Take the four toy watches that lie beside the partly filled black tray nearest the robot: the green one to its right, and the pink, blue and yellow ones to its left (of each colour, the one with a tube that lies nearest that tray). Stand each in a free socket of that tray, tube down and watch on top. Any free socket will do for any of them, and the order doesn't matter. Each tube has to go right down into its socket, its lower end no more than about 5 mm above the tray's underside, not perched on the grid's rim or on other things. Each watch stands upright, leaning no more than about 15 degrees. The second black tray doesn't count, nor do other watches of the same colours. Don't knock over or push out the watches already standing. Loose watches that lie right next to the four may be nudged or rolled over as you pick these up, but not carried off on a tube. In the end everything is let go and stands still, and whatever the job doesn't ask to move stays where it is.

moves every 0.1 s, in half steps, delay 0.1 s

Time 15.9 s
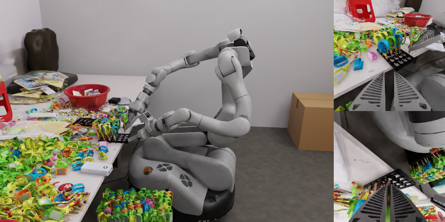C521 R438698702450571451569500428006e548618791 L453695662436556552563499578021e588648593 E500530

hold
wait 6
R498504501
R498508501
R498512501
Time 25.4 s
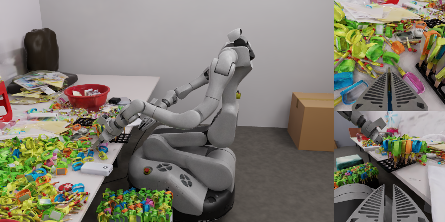C521 R461708721443540428422502562018e589642797 L402706658438572532546500589006e533644607 E500530

L500502500500500500494
L511478495498502501494
L522454489
L539438476484520511494
L552432470471538521494
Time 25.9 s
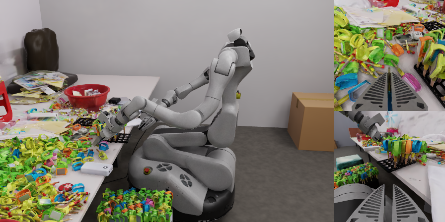C521 R461708721443540428422502562018e589642797 L404699657437571532548503587006e535642603 E500530

L565452475458550529494
L575474486453554532494
L579494500451558531494
L576502503451558531494
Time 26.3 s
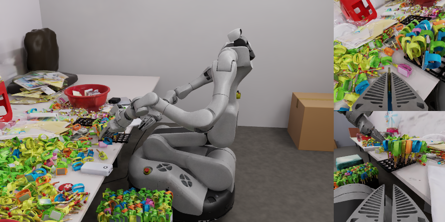C521 R461708721443540428422502563018e589642797 L416688654434566535570537561006e545633586 E500530

L571504508451558531494
L571508515451560531494
L566508520451560531494
L564510525451560531494
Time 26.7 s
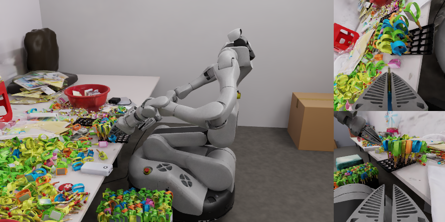C521 R461708721443540428422502563018e589642797 L428687655433563539571569512006e553618574 E500530

L559510531453560531494
L556512536452558529494
L551512539451558531494
L546508543453560531494e487474500
